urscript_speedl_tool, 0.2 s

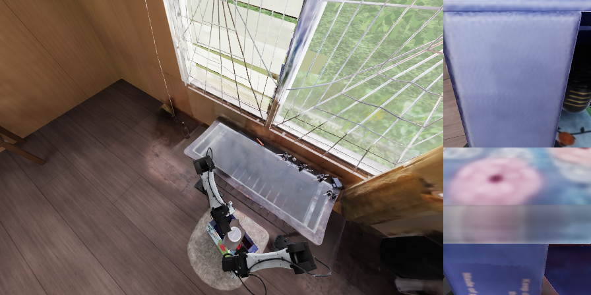R 138 1107 -32, 18 98 10, -61 4 79, 30. L -11 1105 164, -1 100 1, 60 2 -80, 32. Camera 1156, 0 85 52, 100 0 0

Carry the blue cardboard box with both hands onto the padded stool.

speedl(in_tool([0.003, 0.000, 0.002, -0.02, 0.00, 0.01]), a=5) # right
rq_move(255) # right
speedl(in_tool([0.001, 0.001, -0.002, 0.01, -0.02, 0.02]), a=5) # left
rq_move(255) # left
